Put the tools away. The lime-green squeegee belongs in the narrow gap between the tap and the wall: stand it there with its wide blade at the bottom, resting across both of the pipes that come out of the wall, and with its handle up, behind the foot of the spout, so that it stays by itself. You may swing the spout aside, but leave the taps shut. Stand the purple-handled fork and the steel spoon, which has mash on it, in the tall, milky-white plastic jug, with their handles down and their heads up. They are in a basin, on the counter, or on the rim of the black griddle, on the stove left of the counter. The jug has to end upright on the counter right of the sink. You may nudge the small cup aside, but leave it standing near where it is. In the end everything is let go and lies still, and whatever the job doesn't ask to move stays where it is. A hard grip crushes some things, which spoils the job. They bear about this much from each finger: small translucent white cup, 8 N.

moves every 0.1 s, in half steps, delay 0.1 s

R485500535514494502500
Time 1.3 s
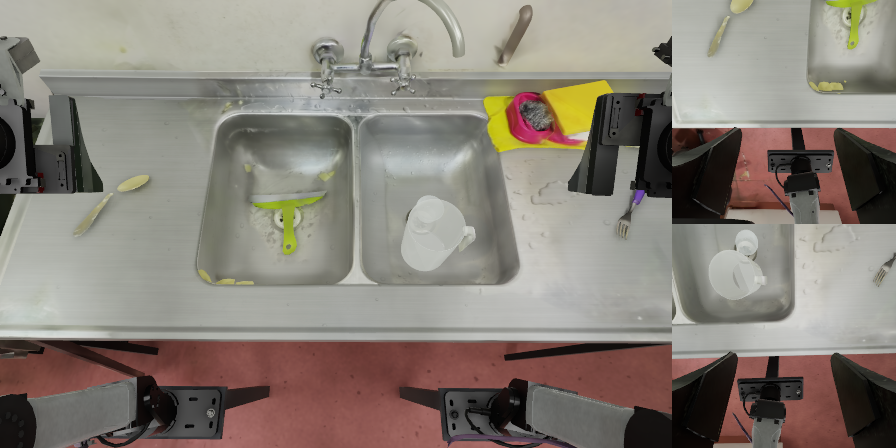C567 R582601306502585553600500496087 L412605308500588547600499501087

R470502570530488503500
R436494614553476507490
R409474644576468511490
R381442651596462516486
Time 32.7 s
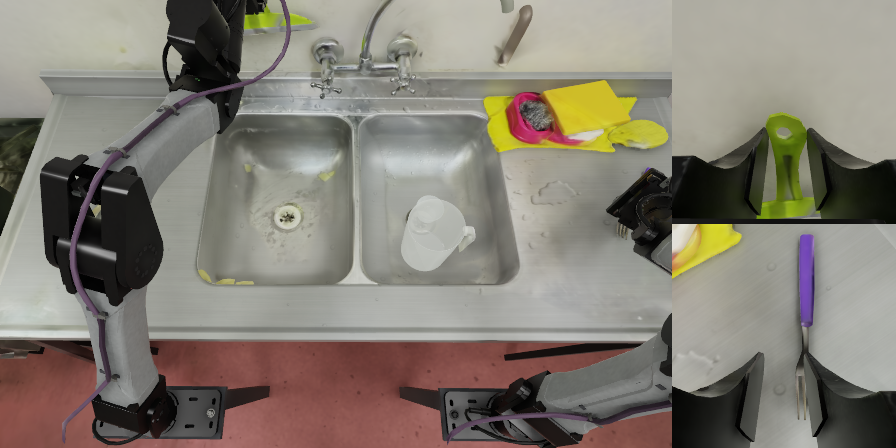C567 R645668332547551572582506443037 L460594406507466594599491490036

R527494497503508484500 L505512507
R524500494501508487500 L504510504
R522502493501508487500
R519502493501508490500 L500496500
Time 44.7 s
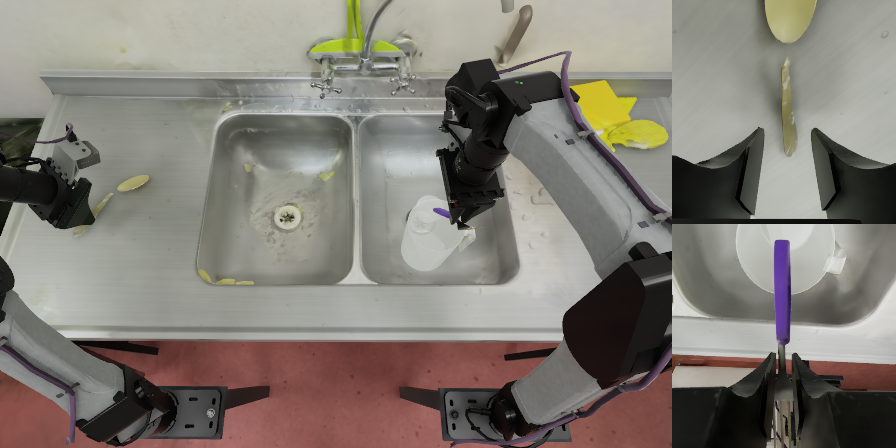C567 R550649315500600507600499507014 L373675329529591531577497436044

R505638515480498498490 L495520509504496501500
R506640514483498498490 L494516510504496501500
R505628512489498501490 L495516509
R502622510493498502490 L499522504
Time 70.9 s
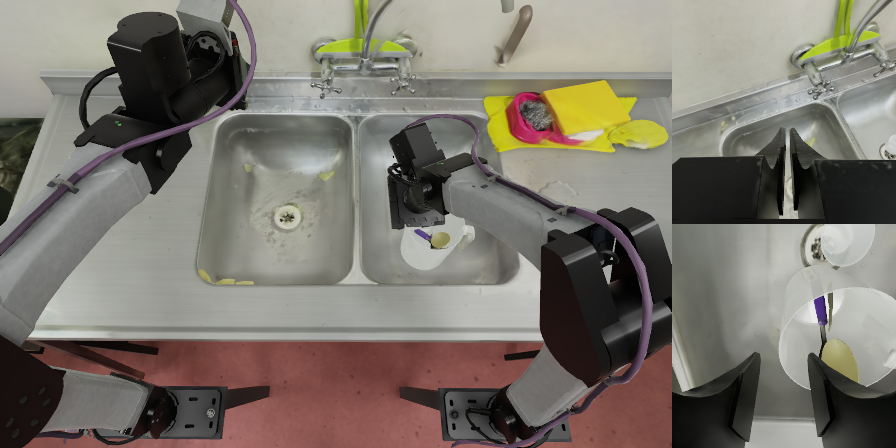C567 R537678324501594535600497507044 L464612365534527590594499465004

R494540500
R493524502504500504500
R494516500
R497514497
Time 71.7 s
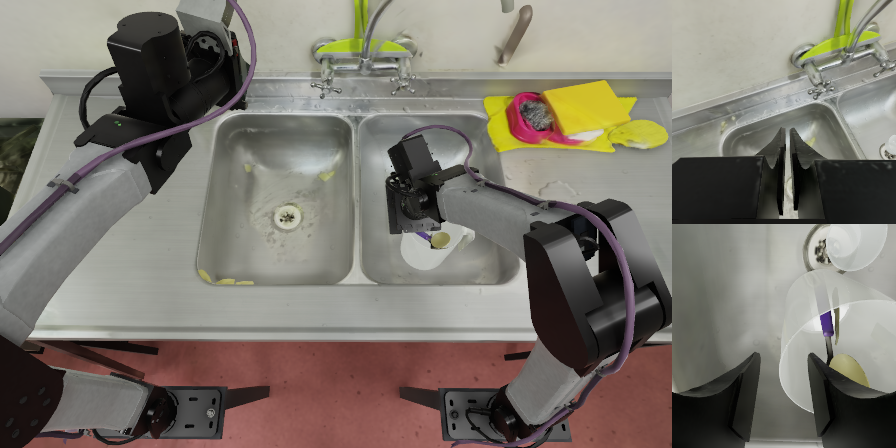C567 R537684324500593536600497507043 L464612365534527590594499465004

R496502499
R496502499
hold
hold
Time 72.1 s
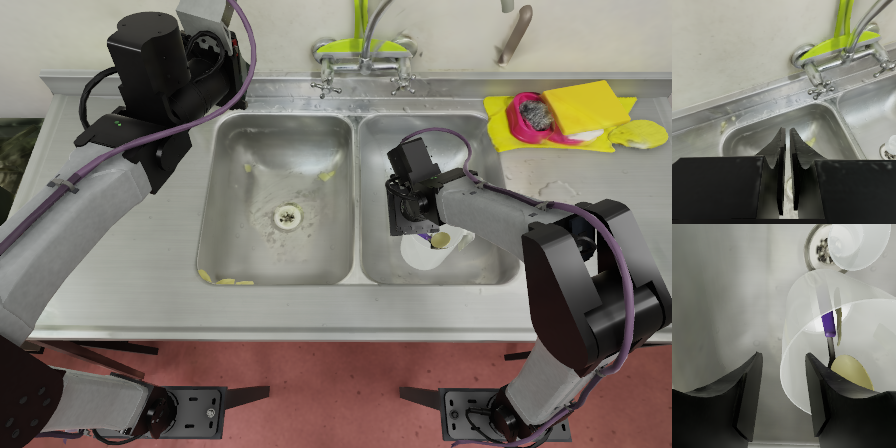C567 R536685324500593536600498507040 L464612365534527590594499465004

R500498500500500500495
R500498500500500500495
hold
hold
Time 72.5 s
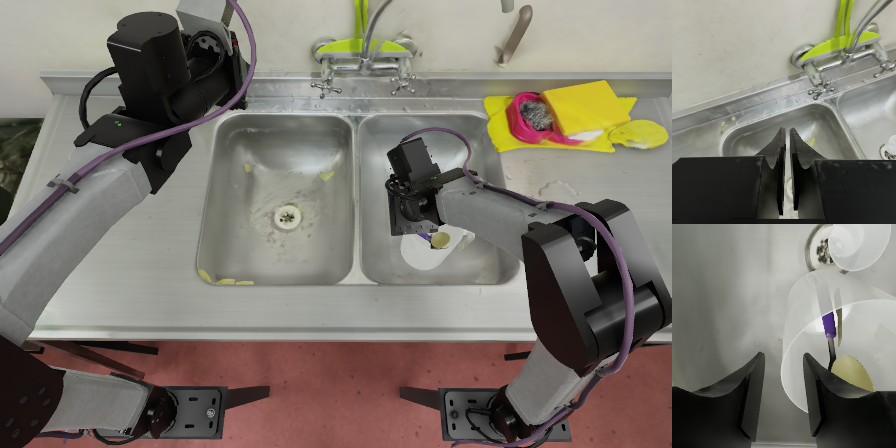C567 R536685324500593537600498507036 L464612365534526590594499465004

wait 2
R500498500500500500493
R500498500500500500493
R500498500500500500495
hold
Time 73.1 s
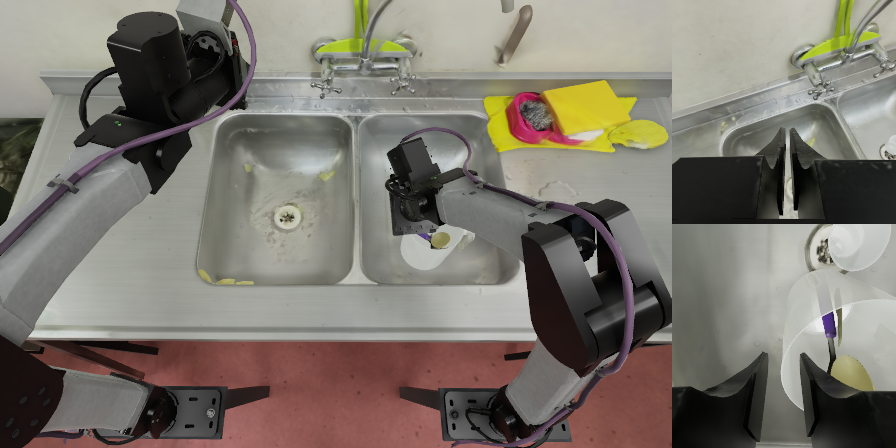C567 R536685324500593537600498507029 L464612365534526590594499465004

hold
hold
R500498500499500501472
R500498500500500500472
R500498500500500500486
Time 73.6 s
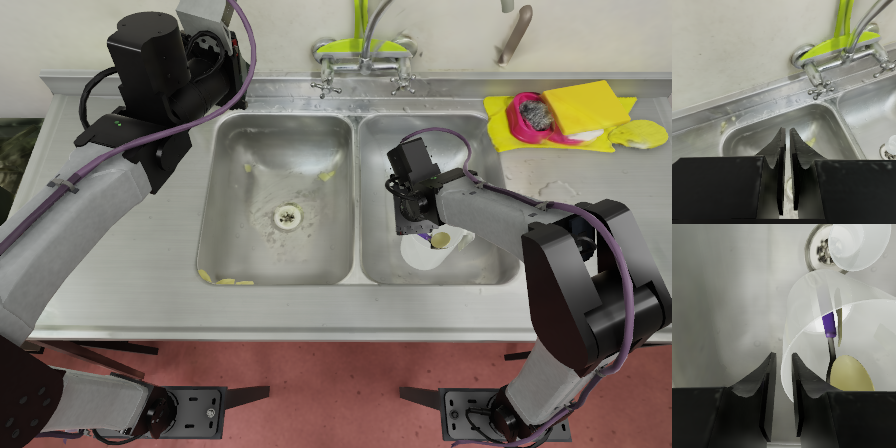C567 R536685324500593537600498506008 L464612365534526590594499465004

hold
hold
hold
hold
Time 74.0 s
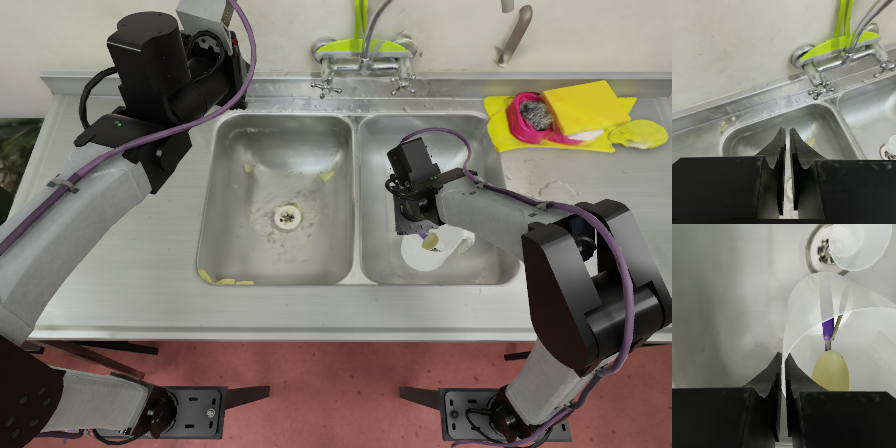C567 R536685324500593537600498506003 L464612365534526590594499465004

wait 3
R500468500
R500440500
R499392504
R496350510
R495322512507500504498
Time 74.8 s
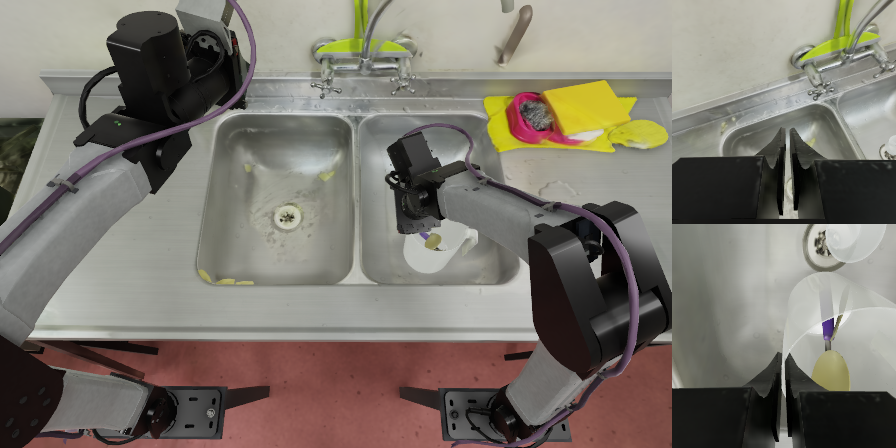C567 R536679323501594534600497506003 L464612365534526590594499465004

R499320501
R509336487
R518350473494500497498
R539372468493502496498
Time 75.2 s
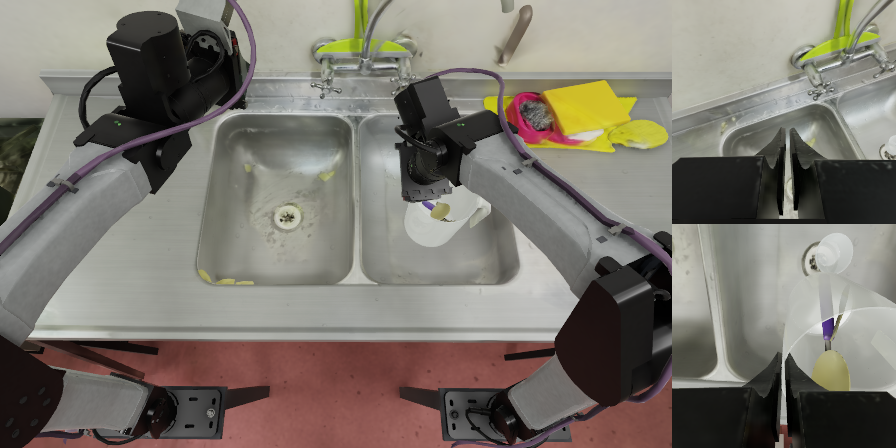C567 R534653328498592540600499506003 L464612365534526590594499465004

R558384468494506497498
R586408464496508499498
R610424467499510499498
R631446467500510500498
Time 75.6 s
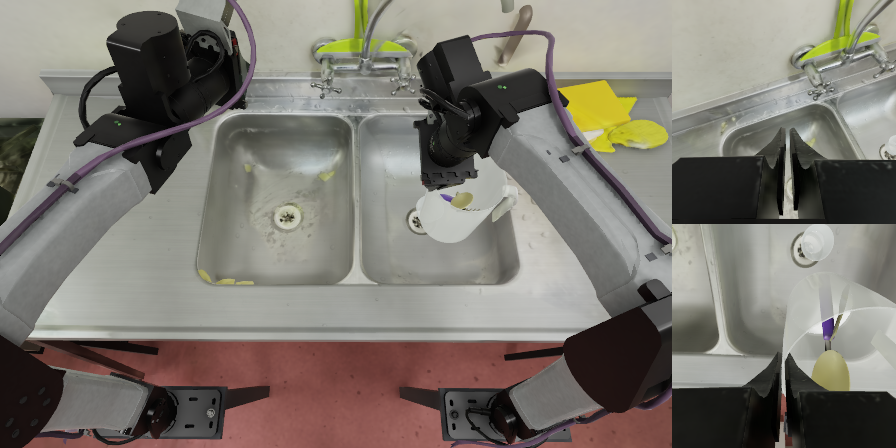C567 R541639326500593537600499503003 L464612365534526590594499465004

R640460469503510500498
R644478468501508499498
R644488465499506499498
R640492469500504500498
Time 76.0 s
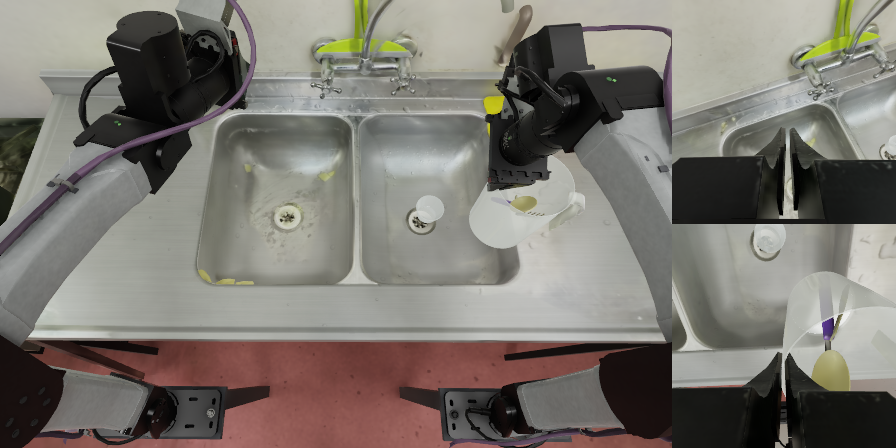C567 R564634323504593536600499492003 L464612365534526590594499465004

R639492471503504500498
R637488472506504500498
R636486474506502500498
R629488478506502500498
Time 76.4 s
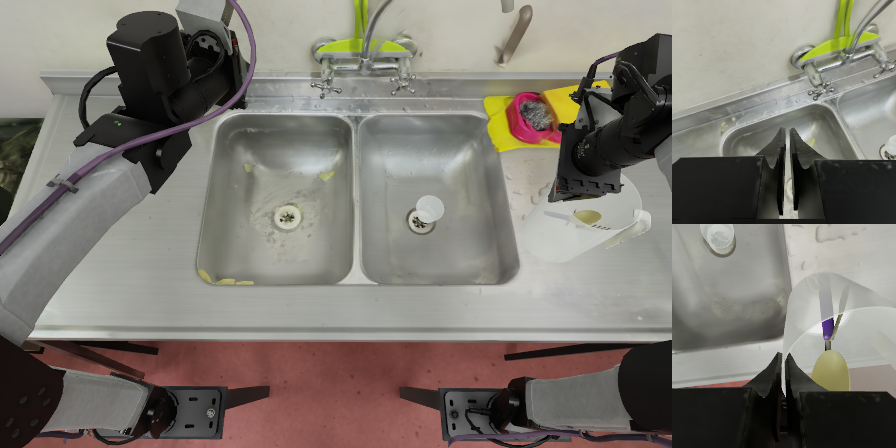C567 R589634318507594533598498483003 L464612365534526590594499465004

R622492483507500498498
R588510495507498498498
R558532504506494500498
R531544514506492500498
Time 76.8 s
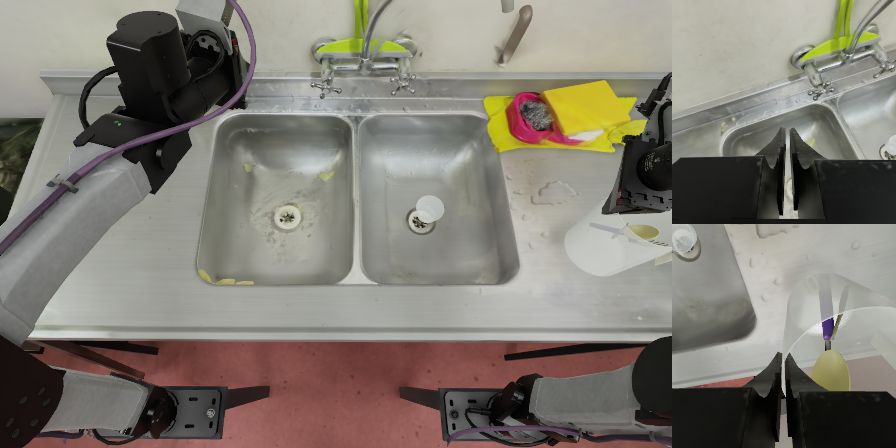C567 R607634313510594533597498477003 L464612365534526590594499465004

R515552516506492500498
R512546519506494500498
R514538520507496498498
R515526522508498497498
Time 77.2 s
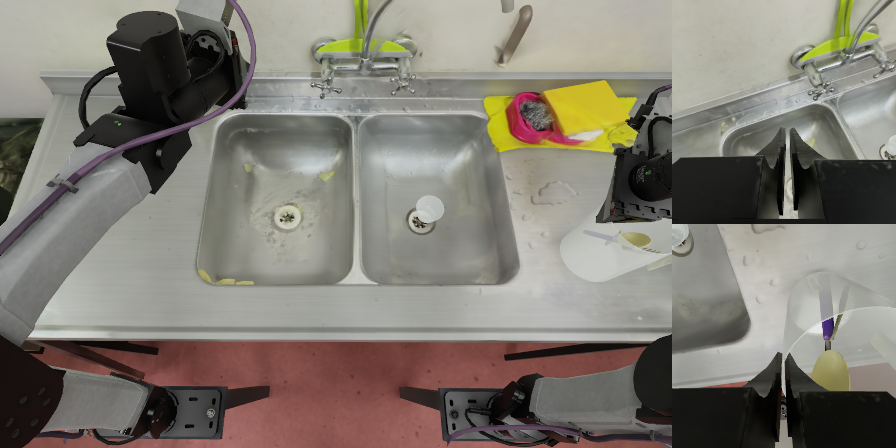C567 R607641312507594532598499480003 L464612365534526590594499465004

R514522520508498497498
R512516516507498498498
R511510515507498498498
R511508515507498498498
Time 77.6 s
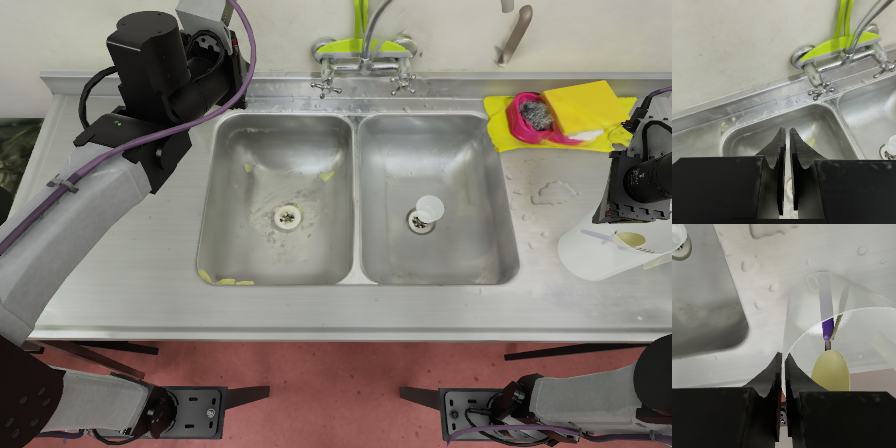C567 R608643313508594533598499480003 L464612365534526590594499465004

R511508512
R509508511
R508506509
R507504507503500500530
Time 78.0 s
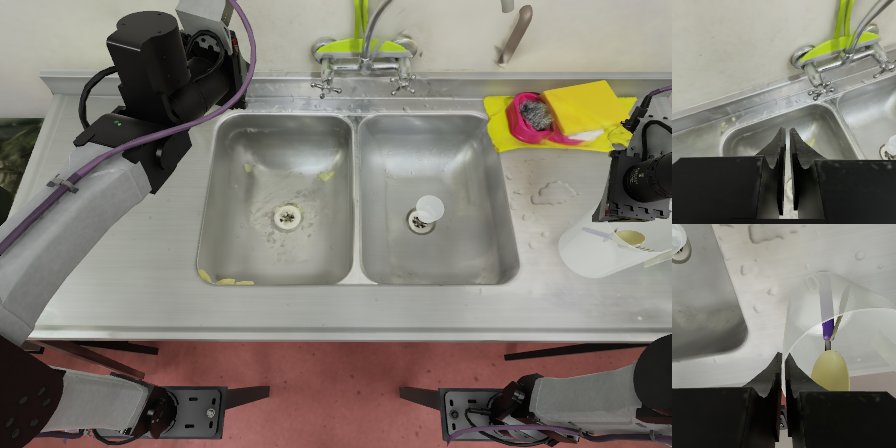C567 R608644314508593535598498481003 L464612365534526590594499465004

R506504505501500501530
R503504503500500500523
R499504499
R496504496
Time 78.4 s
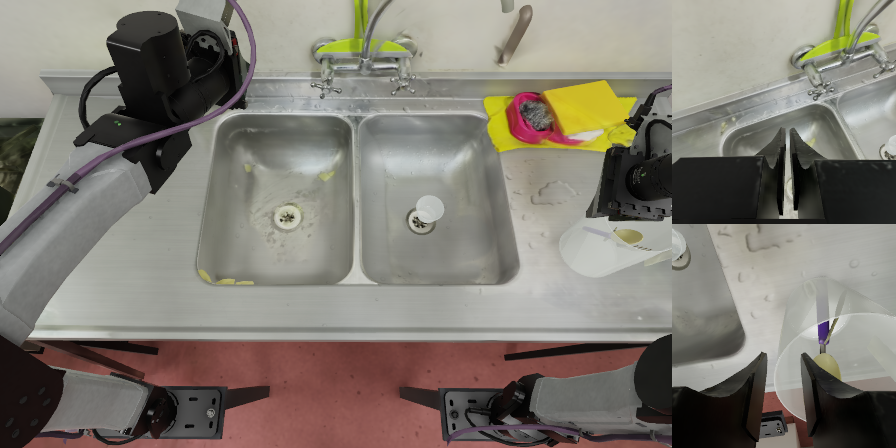C567 R610644315509592537598498481031 L464612365534526590594499465004

R496504496
R496502496
R496502496
R496500496
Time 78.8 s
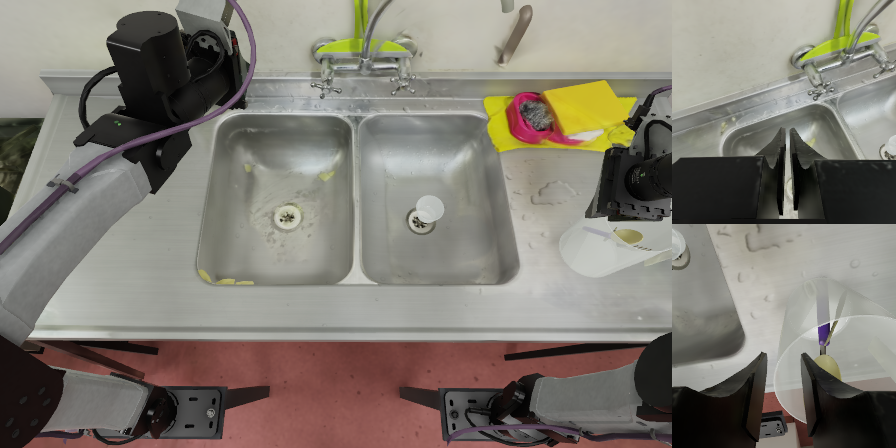C567 R610644315509593537598498481031 L464612365534526590594499465004

R496476496
R497454495
R498416496
R498390496
R472384480
R448394459495502503500
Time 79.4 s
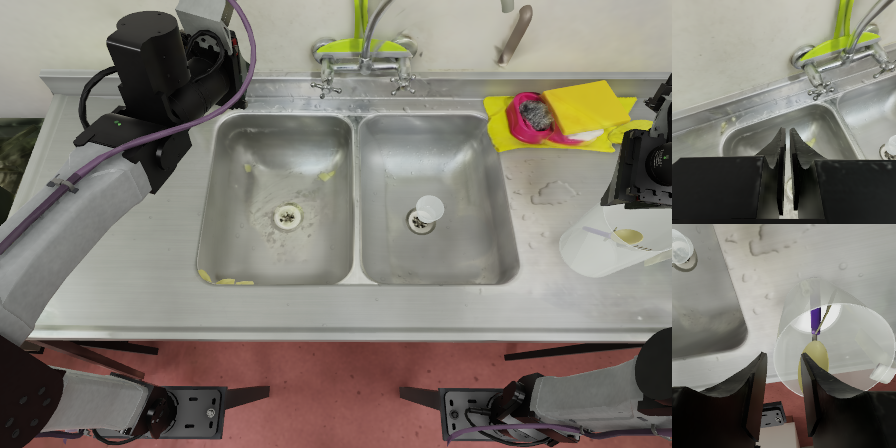C567 R611632317510592539598497481031 L464612365534526590594499465004

R436424448490502505500
R437436447492502503500
R459450456
R478454467503506497500
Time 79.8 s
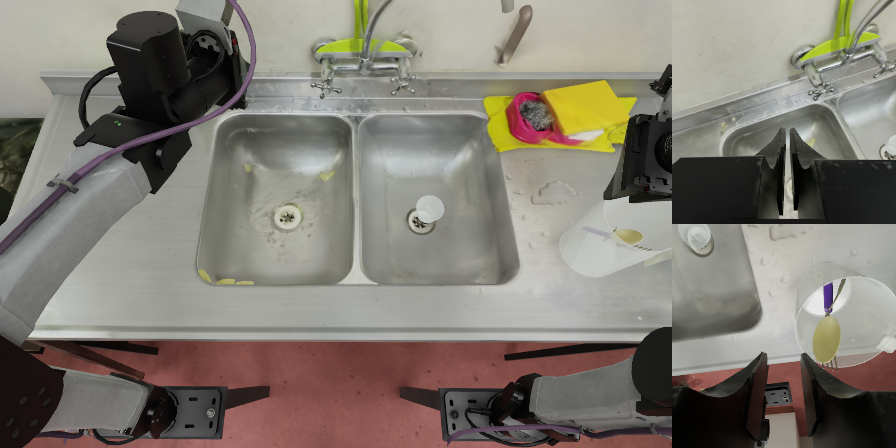C567 R603624314506594535599500483031 L464612365534526590594499465004

R489460477505506497500
R493462483507506495500
R495464488508506494500
R495464488508504494500
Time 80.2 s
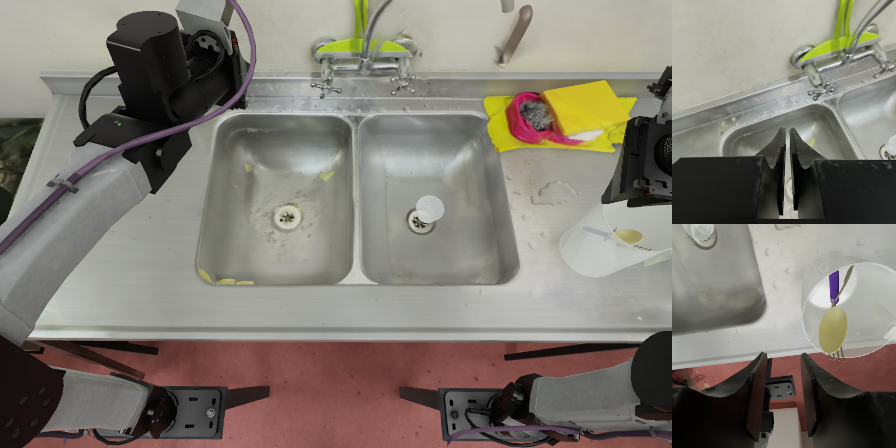C567 R602623312505594533598501482031 L464612365534526590594499465004

R497466489508504494500
R498476493504502496500
R501492496
R503504500
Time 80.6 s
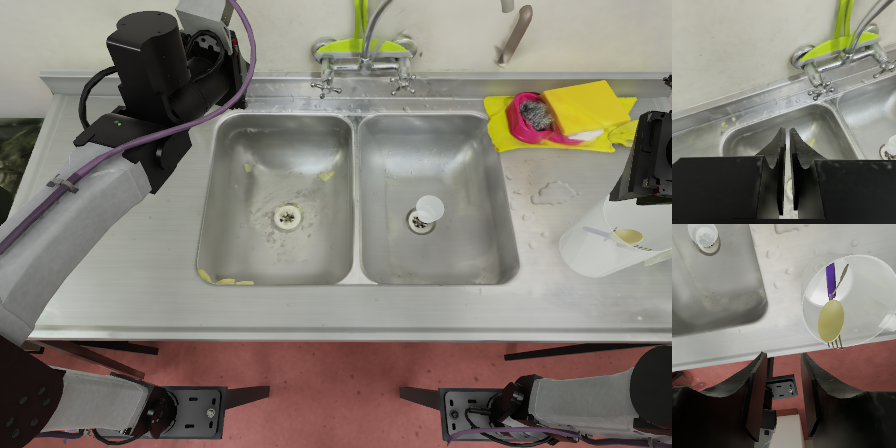C567 R601618310508592538598500480031 L464612365534526590594499465004

R503508500
R503508503
R502508504
R502508504
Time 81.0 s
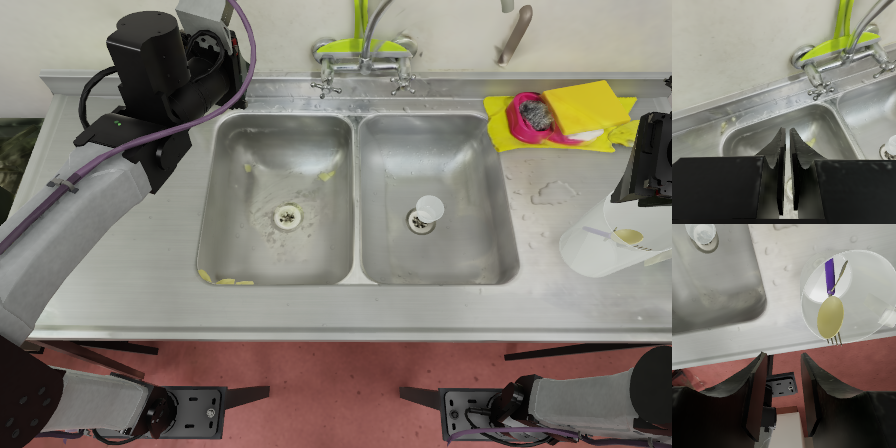C567 R601618310508593536598499480031 L464612365534526590594499465004

R502508504
R502508504
R502508504
R502508504
R500506503
R500504503
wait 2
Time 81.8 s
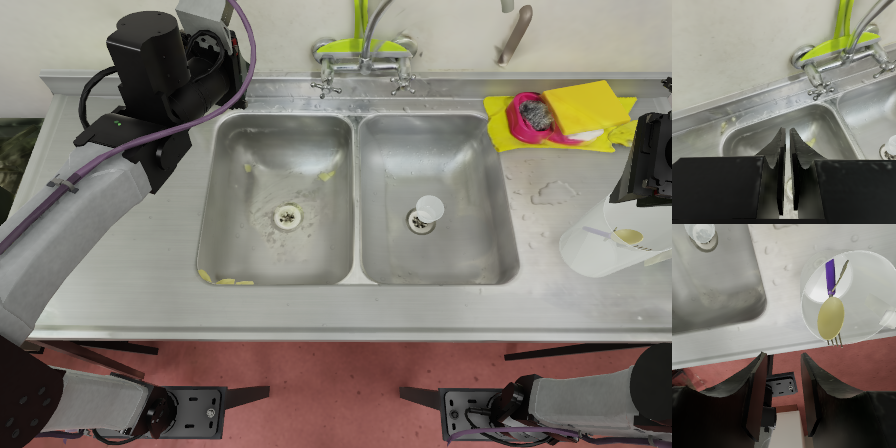C567 R601618310508593536598499480031 L464612365534526590594499465004

R500502500501500499540 L500502500500500500540
R501502501501500499540 L500500500500500500540
R501502501500500500540 L500502500500500500540
R501500501501500499517 L500502500500500500540
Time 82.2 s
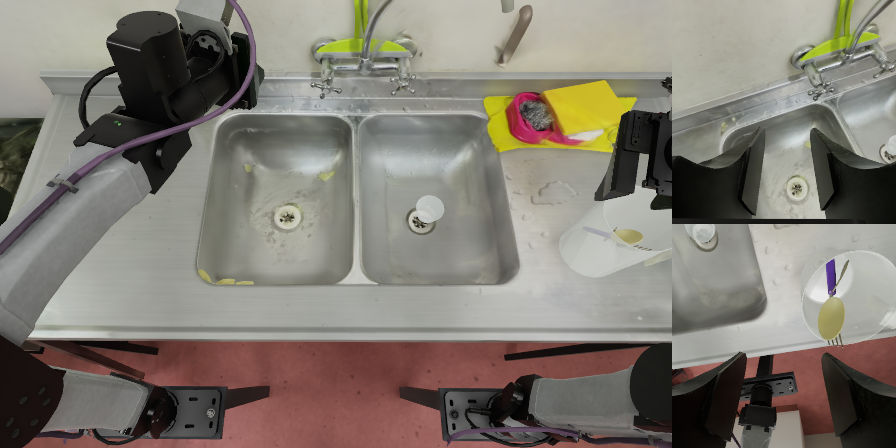C567 R601618310508593536598499480073 L464612365534526590594499465046

R501500501501500499510 L500502500500500500538
L500500500500500500520
hold
hold
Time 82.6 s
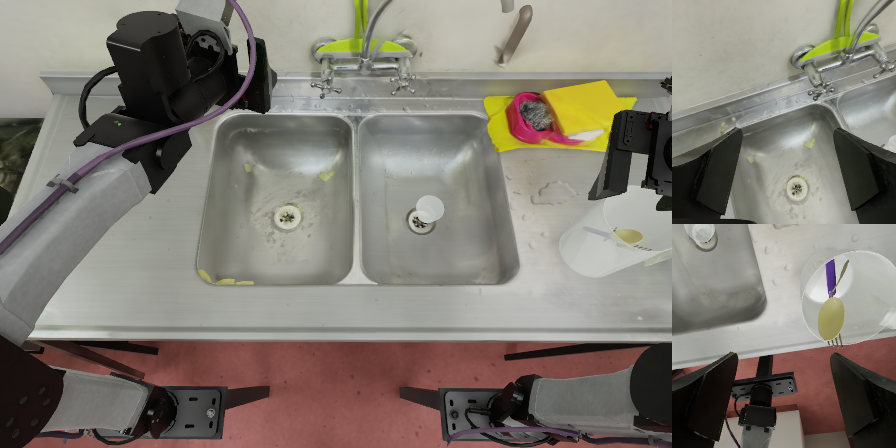C567 R601619310508593535598499480086 L464612365534526590594499465086

hold
hold
hold
hold
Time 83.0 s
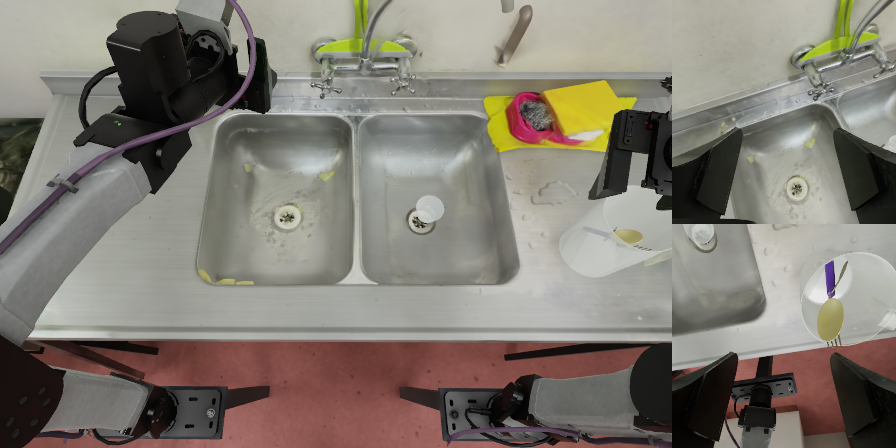C567 R601619310508593536598499480086 L464612365534526590594499465086

hold
hold
hold
hold
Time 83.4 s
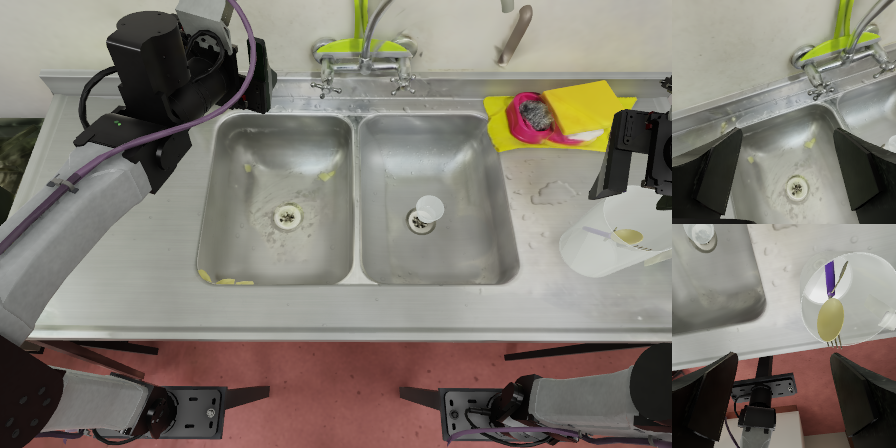C567 R601619310508593536598499480086 L464612365534526590594499465086

hold
hold
hold
hold
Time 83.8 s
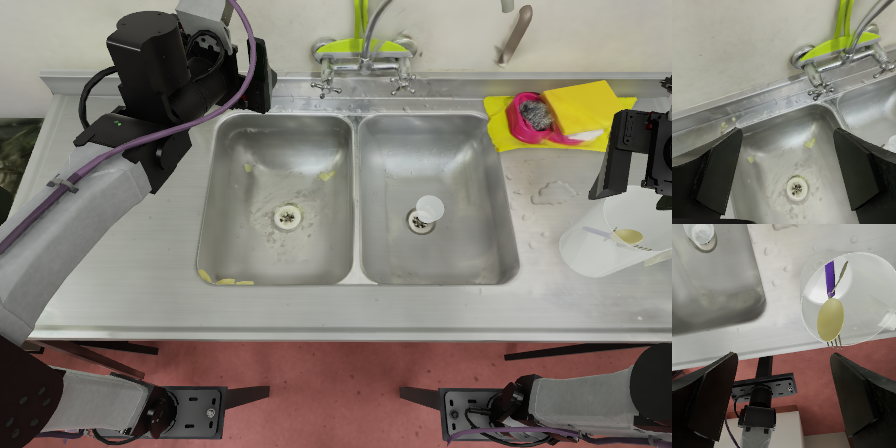C567 R601619310508593536598499480086 L464612365534526590594499465086

hold
hold
hold
hold
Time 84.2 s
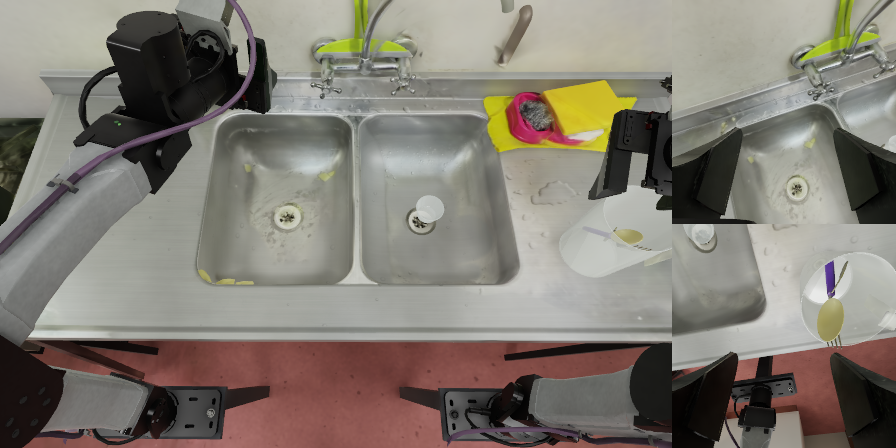C567 R601619310508593536598499480086 L464612365534526590594499465086

done
